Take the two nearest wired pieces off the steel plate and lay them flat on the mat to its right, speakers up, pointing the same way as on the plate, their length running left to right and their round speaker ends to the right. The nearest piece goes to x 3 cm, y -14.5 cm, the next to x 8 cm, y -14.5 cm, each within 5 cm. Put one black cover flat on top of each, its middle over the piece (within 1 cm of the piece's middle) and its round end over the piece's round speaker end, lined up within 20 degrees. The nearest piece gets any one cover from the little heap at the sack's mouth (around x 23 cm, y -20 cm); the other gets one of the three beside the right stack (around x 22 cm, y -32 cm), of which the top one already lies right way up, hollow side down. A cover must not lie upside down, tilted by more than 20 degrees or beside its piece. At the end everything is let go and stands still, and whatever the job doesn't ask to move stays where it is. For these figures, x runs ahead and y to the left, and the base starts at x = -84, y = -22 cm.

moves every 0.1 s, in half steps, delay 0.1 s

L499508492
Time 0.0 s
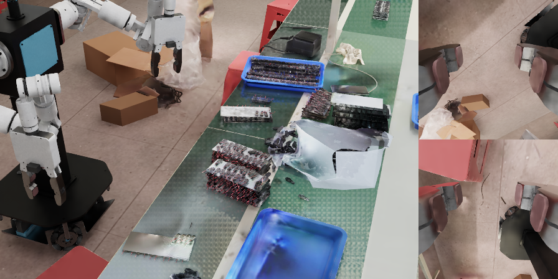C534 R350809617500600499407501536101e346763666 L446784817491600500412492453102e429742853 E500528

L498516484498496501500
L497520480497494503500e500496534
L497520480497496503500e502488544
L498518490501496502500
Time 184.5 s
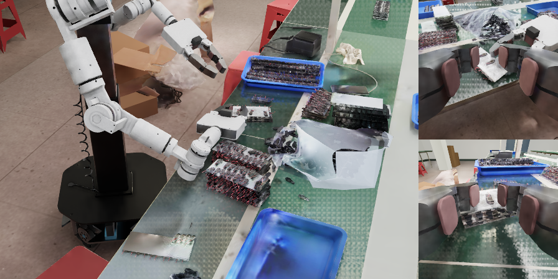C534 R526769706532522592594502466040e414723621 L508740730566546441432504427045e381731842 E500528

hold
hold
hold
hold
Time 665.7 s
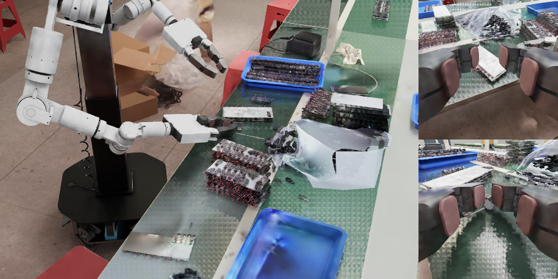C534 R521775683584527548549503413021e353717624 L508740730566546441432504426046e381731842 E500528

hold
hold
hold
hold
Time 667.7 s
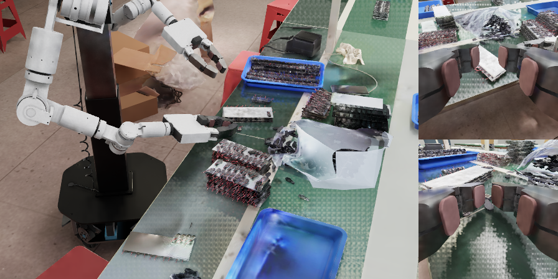C534 R521775683584527548549503413021e353717624 L508740730566546441432504426045e381731842 E500528

hold
hold
hold
hold
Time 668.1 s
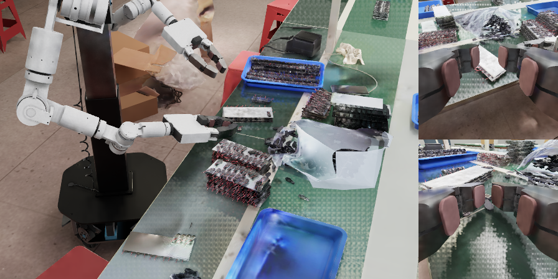C534 R521775683584527548549503413021e353717624 L508740730566546441432504426045e381731842 E500528

hold
hold
hold
hold
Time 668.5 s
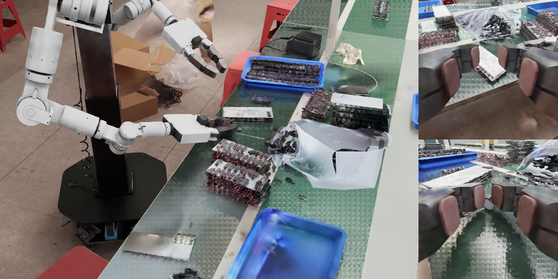C534 R521775683584527548549503413021e353717624 L508740730566546441432504426044e381731842 E500528

hold
hold
hold
hold
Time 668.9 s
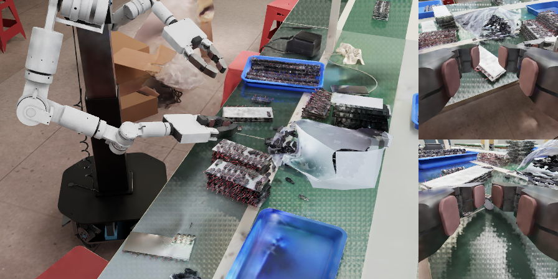C534 R521775683584527548549503413021e353717624 L508740730566546441432504426046e381731842 E500528

hold
hold
hold
hold
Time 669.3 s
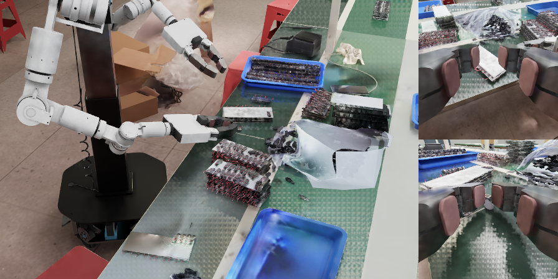C534 R521775683584527548549503413021e353717624 L508740730566546441432504426046e381731842 E500528

hold
hold
hold
hold
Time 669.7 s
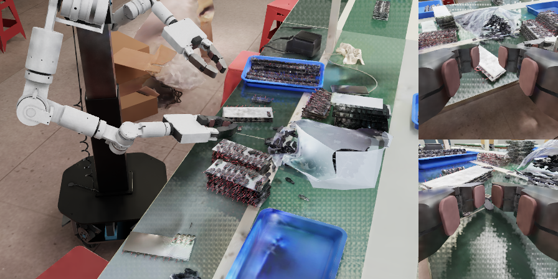C534 R521775683584527548549503413021e353717624 L508740730566546441432504426046e381731842 E500528

hold
hold
hold
hold
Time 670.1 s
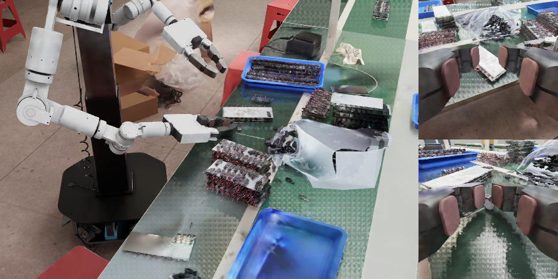C534 R521775683584527548549503413021e353717624 L508740730566546441432504426047e381731842 E500528

hold
hold
hold
hold
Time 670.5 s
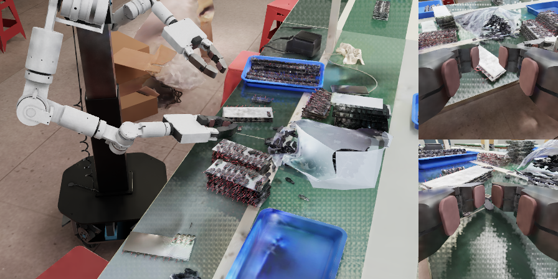C534 R521775683584527548549503413021e353717624 L508740730566546441432504426047e381731842 E500528

hold
hold
hold
hold
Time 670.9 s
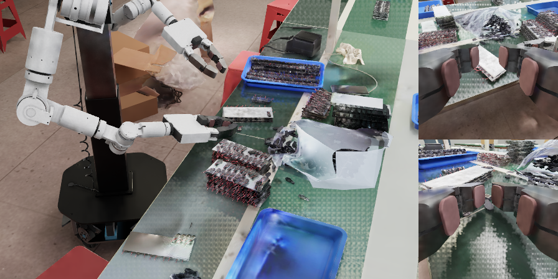C534 R521775683584527548549503413021e353717624 L508740730566546441432504426047e381731842 E500528

hold
hold
hold
hold
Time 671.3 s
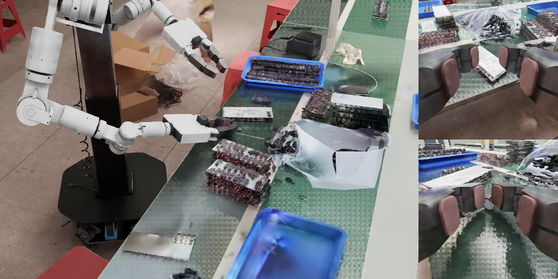C534 R521775683584527548549503413021e353717624 L508740730566546441432504426047e381731842 E500528

hold
hold
hold
hold
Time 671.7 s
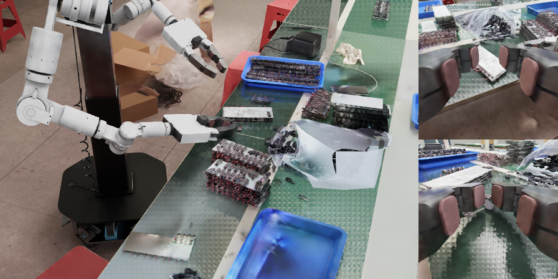C534 R521775683584527548549503413021e353717624 L508740730566546441432504426048e381731842 E500528

hold
hold
hold
hold
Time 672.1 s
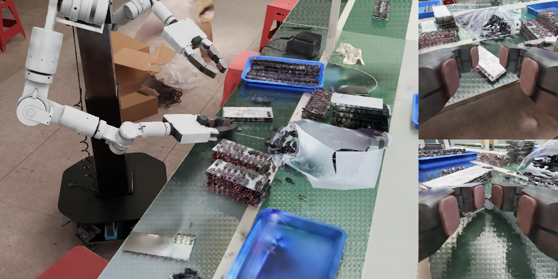C534 R521775683584527548549503413021e353717624 L508740730566546441432504426048e381731842 E500528

hold
hold
hold
hold
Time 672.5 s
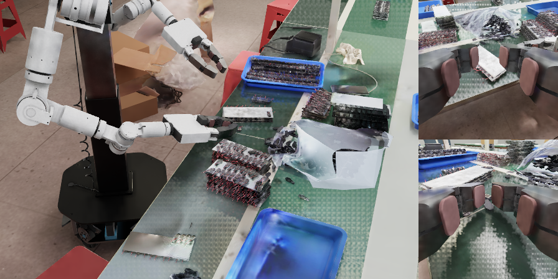C534 R521775683584527548549503413021e353717624 L508740730566546441432504426048e381731842 E500528

hold
hold
hold
hold
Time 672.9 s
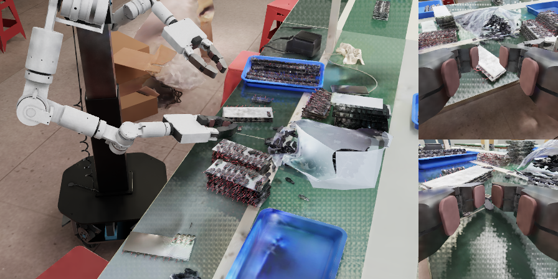C534 R521775683584527548549503413021e353717624 L508740730566546441432504426048e381731842 E500528

hold
hold
hold
hold
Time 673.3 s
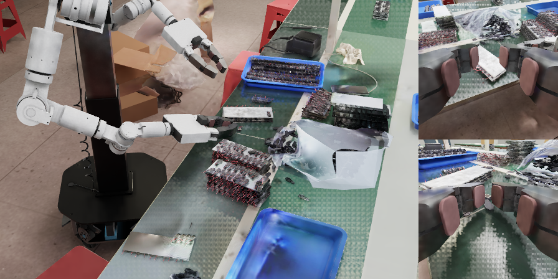C534 R521775683584527548549503413021e353717624 L508740730566546441432504426047e381731842 E500528

hold
hold
hold
hold
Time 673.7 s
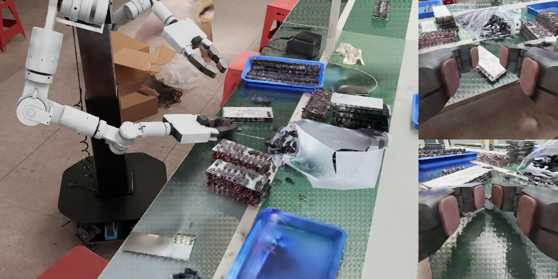C534 R521775683584527548549503413021e353717624 L508740730566546441432504426047e381731842 E500528

hold
hold
hold
hold
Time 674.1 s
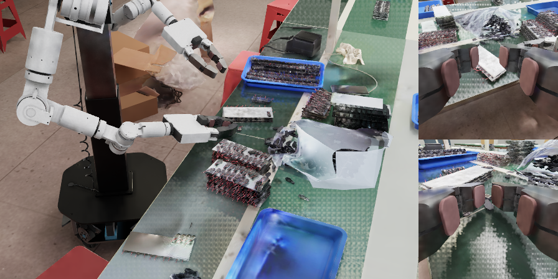C534 R521775683584527548549503413021e353717624 L508740730566546441432504426047e381731842 E500528

hold
hold
hold
hold
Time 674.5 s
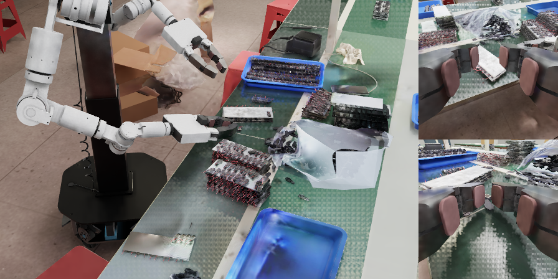C534 R521775683584527548549503413021e353717624 L508740730566546441432504426046e381731842 E500528

hold
hold
hold
hold
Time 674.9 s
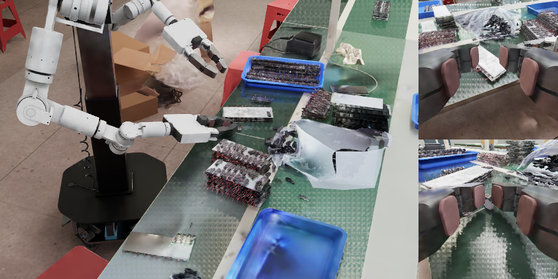C534 R521775683584527548549503413021e353717624 L508740730566546441432504426046e381731842 E500528

R498500498502498498516
R496500498502498496516
R496502498502498496505
R496500498503498494500
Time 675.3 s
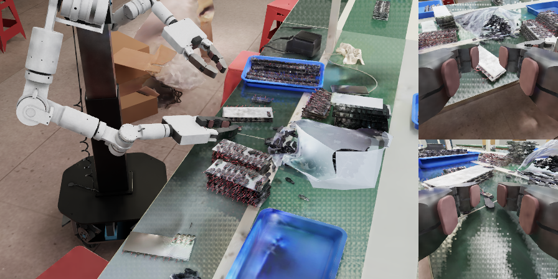C534 R520775683583526549550503414037e353717625 L508740730566546441432504426046e381731842 E500528

R497502496
R498502498502498498500
R496502498
R497502496502496498500
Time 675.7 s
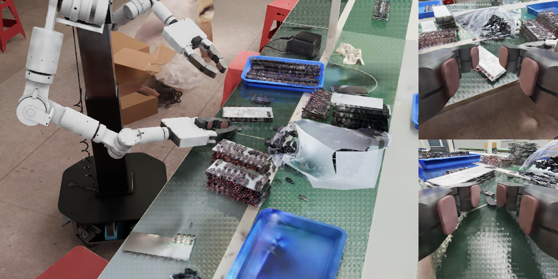C534 R519776683583524550551503414037e353717626 L508740730566546441432504426047e381731842 E500528

hold
hold
hold
hold
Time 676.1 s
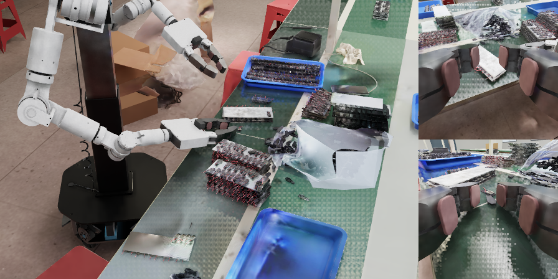C534 R519776683582523552553504415037e354718626 L508740730566546441432504427045e381731842 E500528

hold
hold
hold
hold
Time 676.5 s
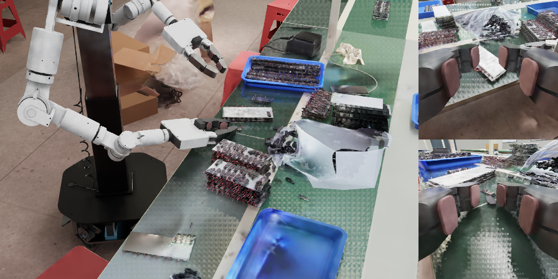C534 R519776683582523552553504415037e354718626 L508740730566546441432504427045e381731842 E500528

hold
hold
hold
hold
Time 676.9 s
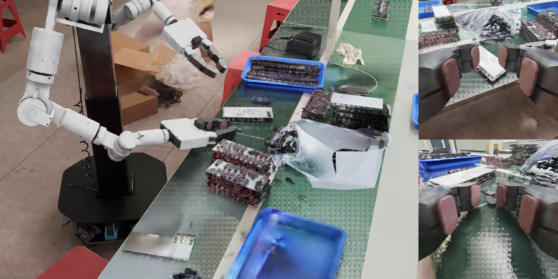C534 R519776683582523552553504415037e354718626 L508740730566546441432504427045e381731842 E500528

hold
hold
hold
hold
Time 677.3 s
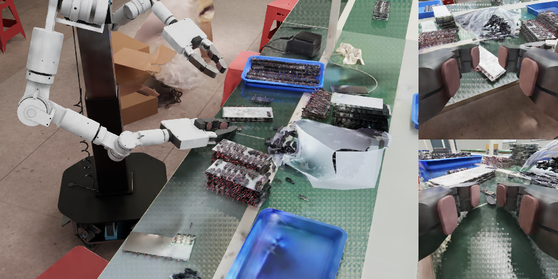C534 R519776683582523552553504415037e354718626 L508740730566546441432504427045e381731842 E500528

hold
hold
hold
hold
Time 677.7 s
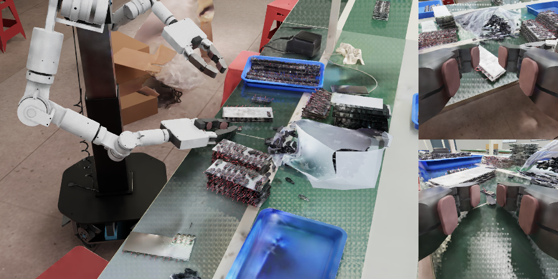C534 R519776683582523552553504415037e354718626 L508740730566546441432504427046e381731842 E500528

hold
hold
hold
hold
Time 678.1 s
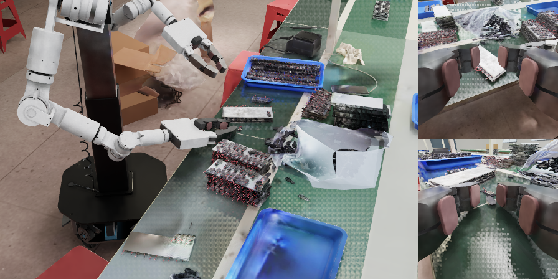C534 R519776683582523552553504415037e354718626 L508740730566546441432504427046e381731842 E500528

hold
hold
hold
hold
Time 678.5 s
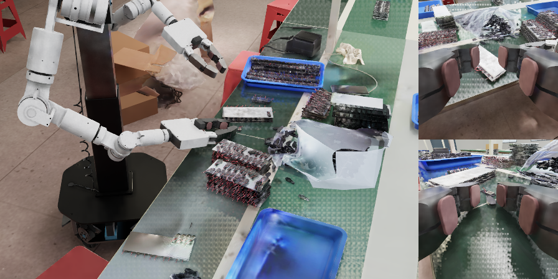C534 R519776683582523552553504415037e354718626 L508740730566546441432504427046e381731842 E500528

hold
hold
hold
hold
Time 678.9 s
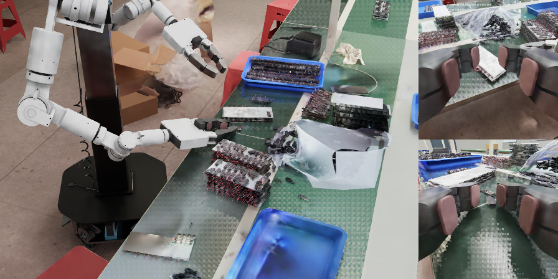C534 R519776683582523552553504415037e354718626 L508740730566546441432504427046e381731842 E500528

hold
hold
hold
hold
